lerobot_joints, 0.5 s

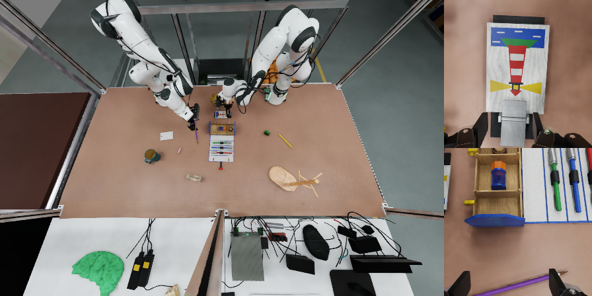R joints 49 -3 -6 -149 35 157 -76, 343 -175 134, 1 34 -94, 100 -4 0, 88. L joints -45 18 -22 -139 18 155 7, 171 65 35, 0 -2 -100, -100 0 0, 54. Camera 859 38 1039, -33 -2 -94, 0 100 -2
{"right_j1.pos": 49.3, "right_j2.pos": -2.6, "right_j3.pos": -5.7, "right_j4.pos": -148.8, "right_j5.pos": 35.4, "right_j6.pos": 157.0, "right_j7.pos": -75.5, "right_grip.pos": 99, "left_j1.pos": -45.2, "left_j2.pos": 18.4, "left_j3.pos": -22.2, "left_j4.pos": -139.0, "left_j5.pos": 18.1, "left_j6.pos": 155.2, "left_j7.pos": 6.7, "left_grip.pos": 60}

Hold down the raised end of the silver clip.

{"right_j1.pos": 49.3, "right_j2.pos": -2.6, "right_j3.pos": -5.7, "right_j4.pos": -148.8, "right_j5.pos": 35.4, "right_j6.pos": 157.0, "right_j7.pos": -75.5, "right_grip.pos": 99, "left_j1.pos": -44.0, "left_j2.pos": 14.1, "left_j3.pos": -22.9, "left_j4.pos": -143.1, "left_j5.pos": 8.8, "left_j6.pos": 157.0, "left_j7.pos": -7.1, "left_grip.pos": 37}
